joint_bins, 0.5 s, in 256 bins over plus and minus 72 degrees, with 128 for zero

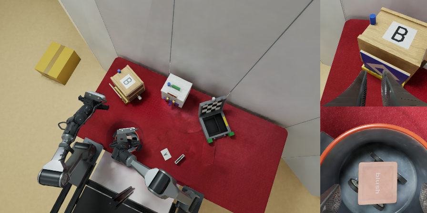R joints 82 123 -88 -23 51 63, 138 136 84, 31 17 -94, 52 -85 2, 80. L joints 19 55 -28 -39 17 44, 289 346 235, 82 8 -57, 9 -100 -1, 15. Camera 99 -110 1290, 24 13 -96, 42 -91 -1

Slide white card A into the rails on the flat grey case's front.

127 123 132 130 133 102 203 128 128 128 128 128 128 36
